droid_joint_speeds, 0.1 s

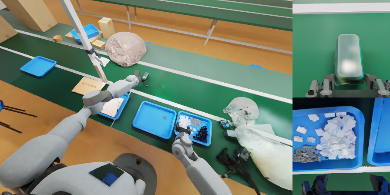R joints -28 28 -39 122 -86 16 -60, 495 -236 132, 71 0 -71, 1 100 0, 69. L joints 6 -72 42 -25 -79 23 -11, 846 255 37, 73 1 -68, 3 -100 1, 50. Camera 171 -101 922, 46 23 -86, 42 -91 -2

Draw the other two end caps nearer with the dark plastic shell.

[0.00, 0.00, 0.00, 0.00, 0.00, 0.00, 0.00, 0.31, -0.01, -0.51, 0.09, 1.02, 0.09, -0.24, 0.52, 0.76]
